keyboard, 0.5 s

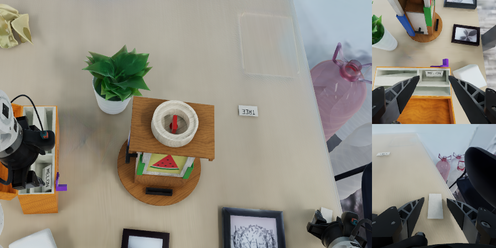R 596 1153 375, 17 67 73, 97 0 -23, 52. L -125 994 398, 35 94 4, 10 0 -99, 66. Camera 1170, 17 87 47, 98 -19 0

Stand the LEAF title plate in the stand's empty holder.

R> f4 x1
